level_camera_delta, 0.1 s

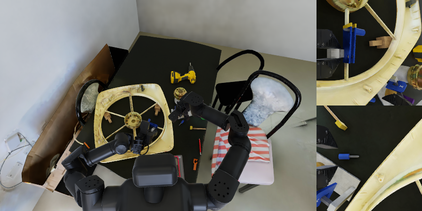R 157 1113 667, 12 98 13, -70 -1 71, 35. L -57 1116 567, 24 70 67, 94 0 -33, 18. Camera 1185, -1 82 57, 100 2 0

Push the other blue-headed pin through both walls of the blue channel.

R502508501499501498501 L500500500500500500482
